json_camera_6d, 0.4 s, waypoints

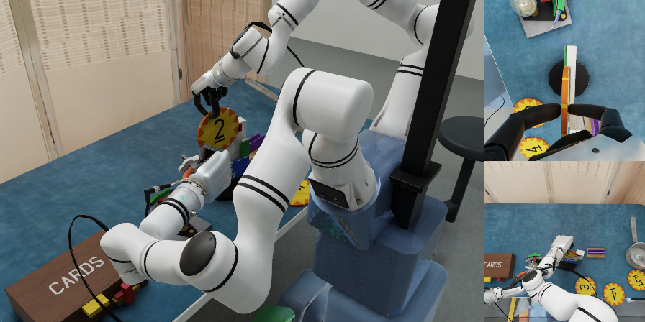R -80 -109 1124, 0 87 50, -62 -39 68, 6, tips 3 97 112, -10 109 150, -18 81 95, -35 85 84, -51 84 72. L -99 18 965, -44 -10 89, 87 -30 39, 15, tips 0 93 119, 20 110 154, 26 76 99, 42 76 86, 54 81 69. Camera 762, 0 -84 -55
{"right": {"position": [-0.080, -0.109, 1.124], "rotation": [-0.788, 0.306, -0.534, -0.615, -0.391, 0.684], "gripper": 0.006, "thumb": [0.003, 0.097, 0.112], "index": [-0.010, 0.109, 0.150], "middle": [-0.018, 0.081, 0.095], "ring": [-0.035, 0.085, 0.084], "little": [-0.051, 0.084, 0.072]}, "left": {"position": [-0.099, 0.018, 0.965], "rotation": [-0.231, -0.948, -0.218, 0.868, -0.302, 0.394], "gripper": 0.015, "thumb": [0.000, 0.093, 0.119], "index": [0.020, 0.110, 0.154], "middle": [0.026, 0.076, 0.099], "ring": [0.042, 0.076, 0.086], "little": [0.054, 0.081, 0.069]}}

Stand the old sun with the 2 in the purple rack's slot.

{"right": {"position": [-0.119, -0.136, 1.117], "rotation": [-0.671, 0.404, -0.622, -0.741, -0.391, 0.546], "gripper": 0.000, "thumb": [0.003, 0.097, 0.113], "index": [-0.011, 0.110, 0.150], "middle": [-0.018, 0.081, 0.095], "ring": [-0.035, 0.085, 0.084], "little": [-0.051, 0.084, 0.072]}, "left": {"position": [-0.099, 0.018, 0.965], "rotation": [-0.231, -0.948, -0.217, 0.868, -0.302, 0.394], "gripper": 0.000, "thumb": [0.000, 0.093, 0.119], "index": [0.020, 0.110, 0.154], "middle": [0.026, 0.076, 0.099], "ring": [0.042, 0.076, 0.086], "little": [0.054, 0.081, 0.069]}}
